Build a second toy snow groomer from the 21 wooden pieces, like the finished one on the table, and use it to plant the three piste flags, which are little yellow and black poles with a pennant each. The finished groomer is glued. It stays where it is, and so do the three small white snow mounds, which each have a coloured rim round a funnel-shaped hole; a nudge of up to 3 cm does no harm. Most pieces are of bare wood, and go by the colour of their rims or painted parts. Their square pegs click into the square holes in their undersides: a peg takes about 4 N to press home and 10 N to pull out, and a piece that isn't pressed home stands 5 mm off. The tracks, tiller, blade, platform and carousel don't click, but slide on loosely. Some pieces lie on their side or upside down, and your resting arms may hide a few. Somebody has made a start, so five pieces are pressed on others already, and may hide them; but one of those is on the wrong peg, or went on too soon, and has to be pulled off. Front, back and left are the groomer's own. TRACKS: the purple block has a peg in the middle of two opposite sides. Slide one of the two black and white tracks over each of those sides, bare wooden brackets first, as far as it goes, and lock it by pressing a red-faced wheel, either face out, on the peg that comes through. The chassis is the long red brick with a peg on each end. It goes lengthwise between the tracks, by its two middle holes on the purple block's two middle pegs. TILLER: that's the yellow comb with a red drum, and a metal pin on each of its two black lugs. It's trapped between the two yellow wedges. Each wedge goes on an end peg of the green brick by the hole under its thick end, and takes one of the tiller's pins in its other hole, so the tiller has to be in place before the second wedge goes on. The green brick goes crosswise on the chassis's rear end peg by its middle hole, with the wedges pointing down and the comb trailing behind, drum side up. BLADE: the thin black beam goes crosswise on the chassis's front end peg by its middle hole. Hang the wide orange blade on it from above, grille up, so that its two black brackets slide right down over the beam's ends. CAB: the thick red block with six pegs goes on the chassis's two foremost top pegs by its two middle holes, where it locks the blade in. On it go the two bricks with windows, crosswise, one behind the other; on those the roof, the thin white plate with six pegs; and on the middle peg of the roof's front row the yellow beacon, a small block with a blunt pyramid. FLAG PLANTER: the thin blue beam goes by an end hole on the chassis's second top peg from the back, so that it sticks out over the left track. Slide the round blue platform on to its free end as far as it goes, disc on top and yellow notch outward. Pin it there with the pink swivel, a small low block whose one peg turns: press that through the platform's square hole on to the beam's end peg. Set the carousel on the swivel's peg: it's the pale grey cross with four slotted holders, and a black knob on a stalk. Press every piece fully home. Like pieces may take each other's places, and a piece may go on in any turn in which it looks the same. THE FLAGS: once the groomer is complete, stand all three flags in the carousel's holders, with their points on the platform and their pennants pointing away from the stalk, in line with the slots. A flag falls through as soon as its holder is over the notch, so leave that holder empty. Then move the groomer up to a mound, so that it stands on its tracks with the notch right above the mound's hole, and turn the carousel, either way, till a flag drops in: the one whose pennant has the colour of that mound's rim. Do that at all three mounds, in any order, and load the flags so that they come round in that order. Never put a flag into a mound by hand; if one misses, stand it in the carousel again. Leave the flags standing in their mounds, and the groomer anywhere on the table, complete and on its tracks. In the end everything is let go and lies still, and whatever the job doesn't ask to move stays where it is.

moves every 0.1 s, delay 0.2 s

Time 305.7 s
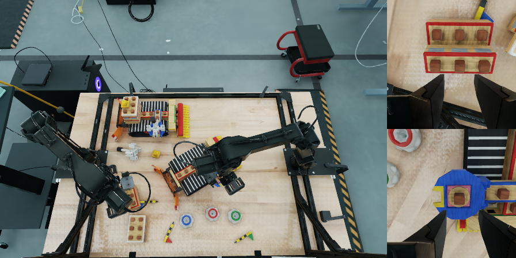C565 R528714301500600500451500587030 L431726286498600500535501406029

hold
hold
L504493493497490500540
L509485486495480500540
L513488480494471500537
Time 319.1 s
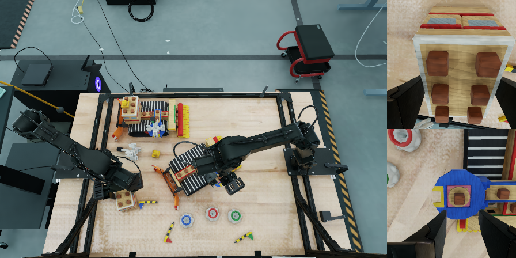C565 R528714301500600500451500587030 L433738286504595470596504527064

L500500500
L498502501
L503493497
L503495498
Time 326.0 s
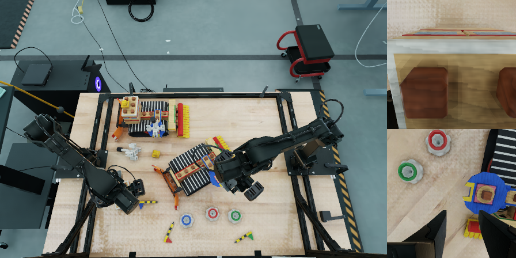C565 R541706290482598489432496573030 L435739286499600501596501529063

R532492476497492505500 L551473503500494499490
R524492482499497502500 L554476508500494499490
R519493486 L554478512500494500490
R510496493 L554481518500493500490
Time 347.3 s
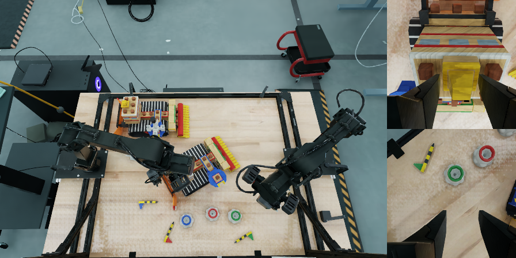C565 R557702278476595481423494564030 L487712307523596513450501586037

L498493499
L496486498
L494474496
L492468496
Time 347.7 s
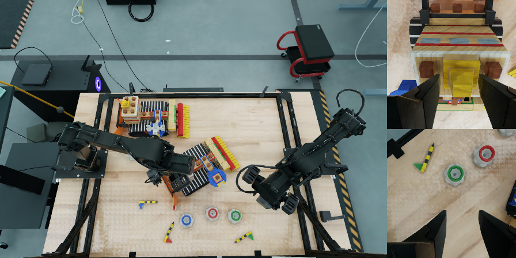C565 R557702278476595481423494564030 L487710306523596513450501586037

L495479497
L498493499
hold
hold
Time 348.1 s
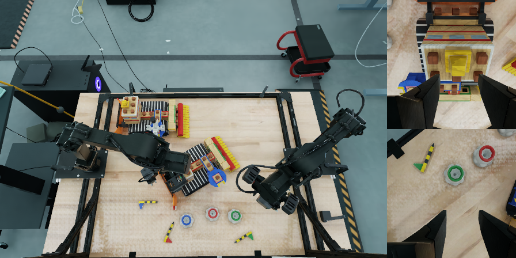C565 R557702278476595481423494564030 L485701305523596513450501587037

hold
L486502498504502503500
L473503495507504506500
L458514493512507509500
L450524495514509511500
L446530499516510511500
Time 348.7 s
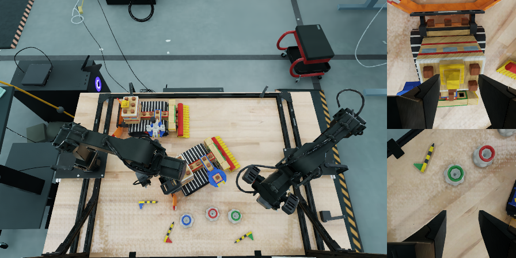C565 R557702278476595481423494564030 L478703304519596518454492588037

L445530504517511510500
L446530511518512509500
L447529516518512508500
L450527523518513507500
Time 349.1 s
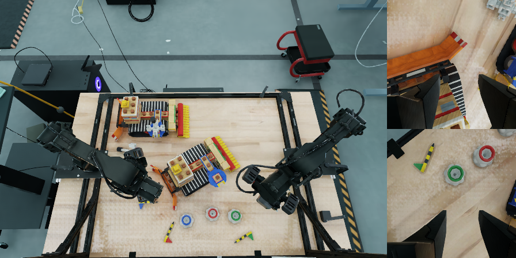C565 R557702278476595481423494564030 L453715305509591541473463589037

L451527527519514507500
L461523529516512505500
L470520528514511503500
L482517523509508502500
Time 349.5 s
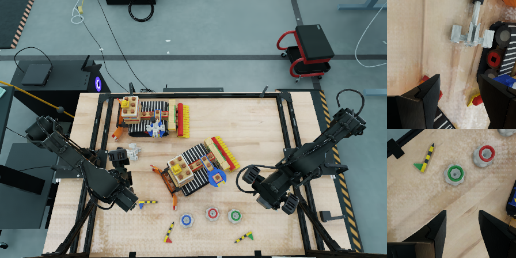C565 R557702278476595481423494564030 L434726316511579560492440580037

L490515519506505501500
L496508511
L499503504
hold
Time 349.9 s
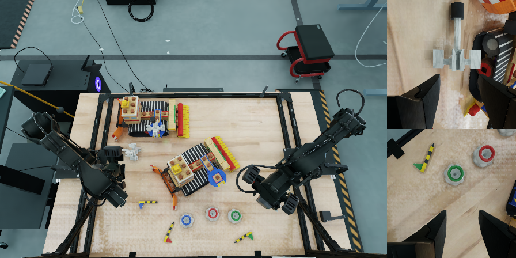C565 R557702278476595481423494564030 L430731323515574566499433574037

hold
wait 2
L502508507
L504516515
L504519519
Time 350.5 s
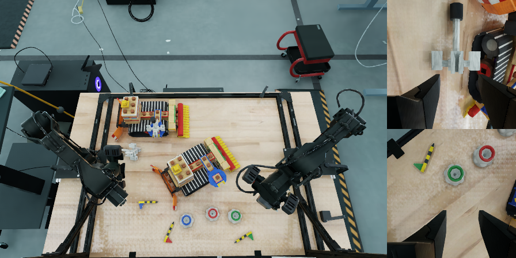C565 R557702278476595481423494564030 L429732324514573567499433574037

L504518518
L503516515
L503514513
L502510509
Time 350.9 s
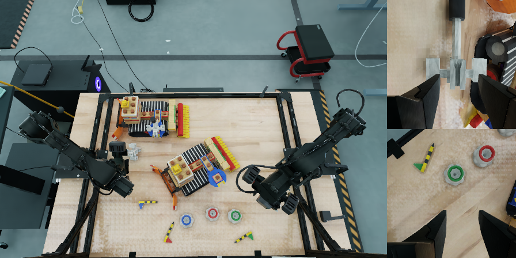C565 R557702278476595481423494564030 L431739331515573566499433574037

L501507507
L501503503
hold
L500500500501501500463
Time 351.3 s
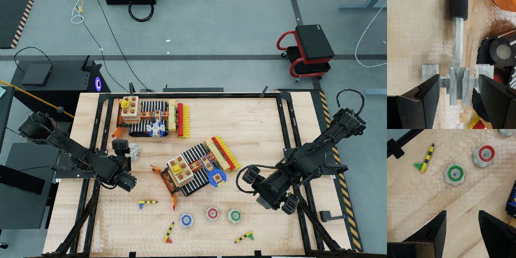C565 R557702278476595481423494564030 L432743334515574566499433575037

L500500500501500500463
L500501500500500500476
L500500500500500500485
L500500500500500500485
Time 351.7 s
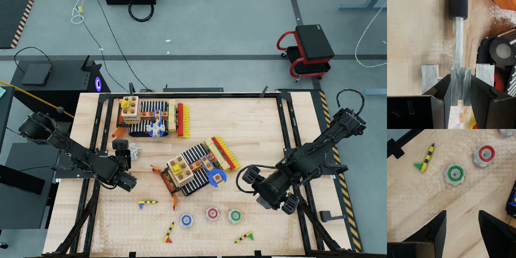C565 R557702278476595481423494564030 L432743334515573567499433574016

L500500500500500500485
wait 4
R499487505496504503506 L500493500
R497474511493508506506 L500485500
R493467521487515512500 L501481499
R491468528483521515500 L501482499
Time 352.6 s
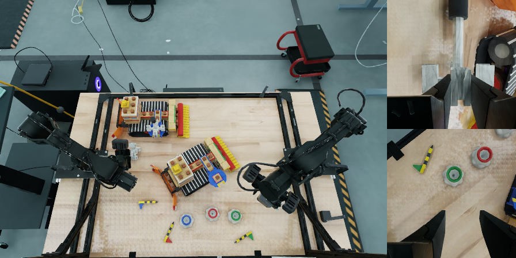C565 R556697280471593478427493567035 L432740334515573567499433574016

R492472530482522516500 L502486499499500499490
R494475528483520516500 L502489499
R491486519487515512500 L503490499499500498490
R488496511490511509500 L503490499499500497490
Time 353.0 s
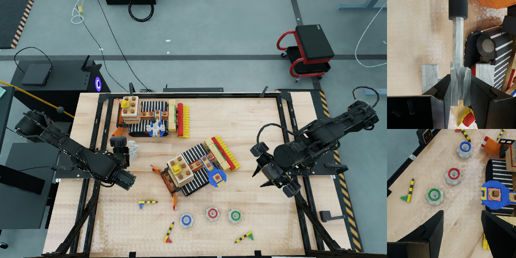C565 R553685291444578470450497586035 L433734334516574566498433575016

R492501504495505505500 L503491499499499497490
R498501502 L503490499499499497490
L505487498499499496490
L505485498498499495490
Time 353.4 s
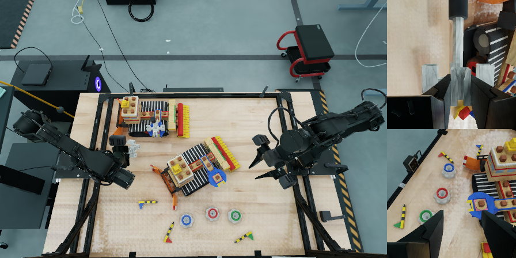C565 R550684294435570470459501591035 L434731333518574565496435576016

L511473495495496488490
L517460492492493482490
L525455487488489475490
L529456484485486470490
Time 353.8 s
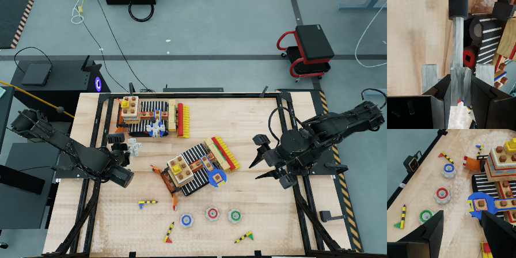C565 R550684294435570470459501591035 L437722331524575562486440578016

L532461481482485469490
L534466480481485469490
L537469479480486471490
L538472477479487472490
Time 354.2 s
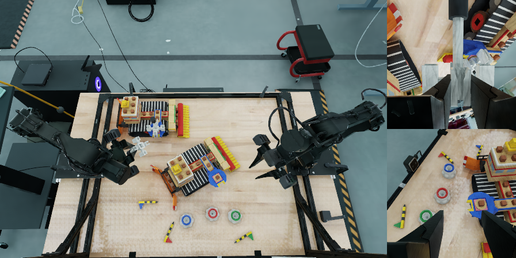C565 R550684294435570470459501591035 L450705324545573551449475582016

L539473476477486472490
L540475475476487472490
L541476474475488473490
L542477473475488474490
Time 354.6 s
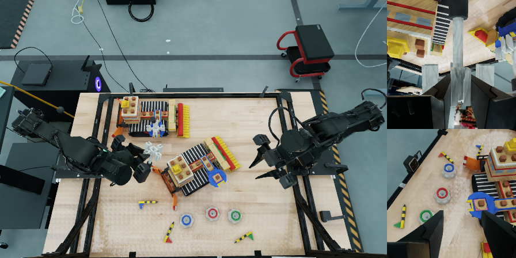C565 R550684294435570470459501591035 L464695315562568540434517573016

L542478473473488475490
L542479473472489475490
L542479473472490475490
L541481473472491476490
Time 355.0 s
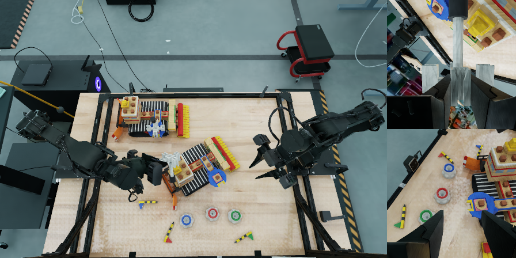C565 R550684294435570470459501591035 L480687304578555530437562547016

L540482475471491477490
L539484476470492477490
L538486477470493477490
L536488479470493477490
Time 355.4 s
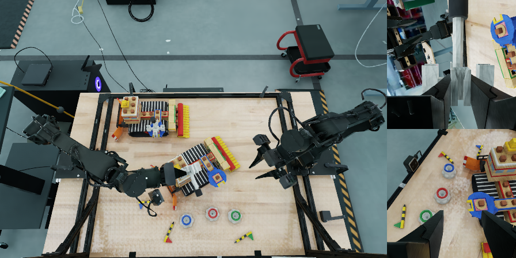C565 R550684294435570470459501591035 L499679292591536521463593502016

L534491481469494478490
L532494483469494478490
L530498485469495478490
L527501488469496478490
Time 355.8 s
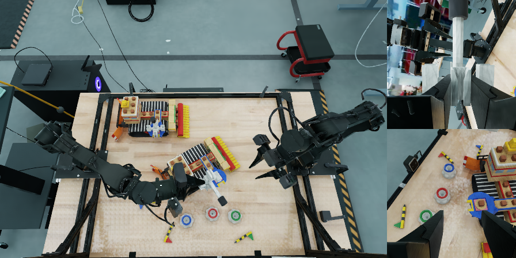C565 R550684294435570470459501591035 L511676284597518519489593465016

L524506492469496478490
L522509495468496478490
L519514500468496478490
L516519504468496478490
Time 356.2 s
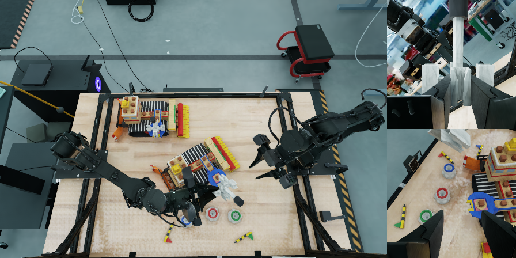C565 R550684294435570470459501591035 L523678279597495523521563425016

L513526510470495479490
L512529514471495480490
L511525515478495485490
L511519513484496489490
